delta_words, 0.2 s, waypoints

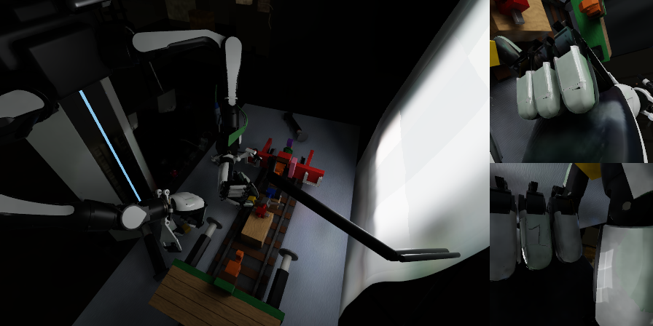R -186 664 344, -33 93 17, -70 -12 -70, 18, tips 39 90 66, 40 47 71, 23 74 8, 39 72 -5, 53 72 -17. L 25 625 423, 50 79 -35, -46 -11 -88, 18, tips 29 -95 71, 31 -50 72, 20 -74 9, 32 -73 -5, 47 -73 -20. Camera 679, 0 73 68, 100 0 0

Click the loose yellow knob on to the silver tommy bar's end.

R left 4 up 46 away 6 ccw 1 tipright 3 close 18m500500500r500500500l500500500 L right 0 tipaway 0 close 18t500500500i500500500l500500500
